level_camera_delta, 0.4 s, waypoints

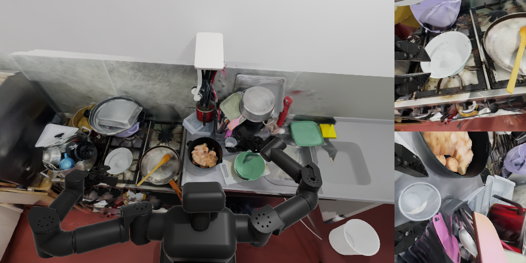R 216 1246 715, -59 69 42, 57 0 82, 81. L -517 1231 513, 1 85 52, -23 51 -83, 24. Camera 1321, 1 84 54, 100 -1 0

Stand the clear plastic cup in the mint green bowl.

R501500500500500500490 L500500500500500500501
